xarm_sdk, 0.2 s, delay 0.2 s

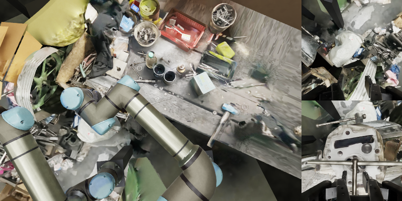R 427 226 277, 9 -8 -99, 64 77 -1, 33. L 377 567 387, 0 0 -100, -25 97 0, 44. Camera 308 -1 1229, 9 -1 -100, -10 -100 0
right.set_servo_cartesian([427.2, 226.0, 276.8, -179.6, 7.0, 140.4])
right.set_gripper_position(319)
left.set_servo_cartesian([377.1, 567.1, 387.0, 179.8, 0.0, -165.8])
left.set_gripper_position(424)

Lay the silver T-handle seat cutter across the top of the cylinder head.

right.set_servo_cartesian([427.2, 225.8, 300.6, -179.7, 7.0, 140.4])
right.set_gripper_position(598)
left.set_servo_cartesian([377.2, 567.2, 387.0, 179.8, 0.1, -165.8])
left.set_gripper_position(428)
